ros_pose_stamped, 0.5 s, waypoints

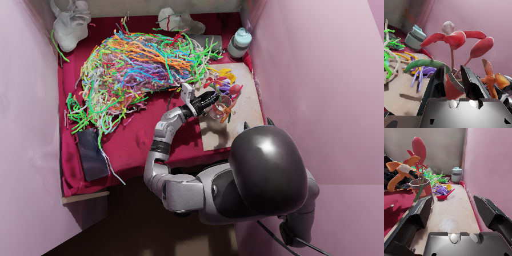R 190 -166 118, 99 9 -8, 9 -100 -1, 79. L 302 -28 128, 41 -91 11, -71 -24 66, 27. Camera 29 187 852, 22 -16 -96, -14 -98 13
right_pose: {position: {x: 0.1903, y: -0.1659, z: 0.1182}, orientation: {x: -0.735, y: -0.030, z: -0.676, w: 0.034}}
right_gripper: {position: 0.0792}
left_pose: {position: {x: 0.3015, y: -0.0282, z: 0.1282}, orientation: {x: 0.653, y: -0.141, z: 0.442, w: 0.599}}
left_gripper: {position: 0.0275}

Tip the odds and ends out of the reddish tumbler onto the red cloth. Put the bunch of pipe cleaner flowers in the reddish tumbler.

right_pose: {position: {x: 0.1904, y: -0.1659, z: 0.1184}, orientation: {x: -0.735, y: -0.030, z: -0.676, w: 0.035}}
right_gripper: {position: 0.0795}
left_pose: {position: {x: 0.2873, y: 0.0041, z: 0.1311}, orientation: {x: 0.652, y: -0.139, z: 0.442, w: 0.600}}
left_gripper: {position: 0.0284}
